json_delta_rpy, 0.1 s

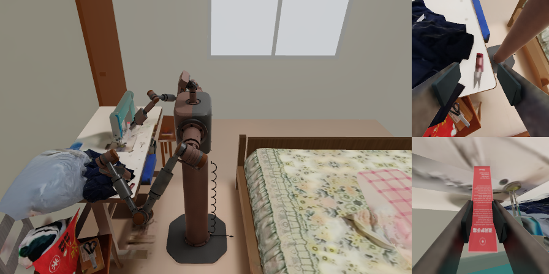R 506 -347 854, 69 24 -68, -32 95 1, 24. L 393 258 874, -13 -56 -82, -97 23 0, 50. Camera -89 1465 1930, 1 -84 -54, -100 -1 0

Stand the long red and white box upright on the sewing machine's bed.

{"right": {"position": {"x": 0.4, "y": 0.1, "z": -0.2}, "grip": 0.30}, "left": {"grip": 0.63}}
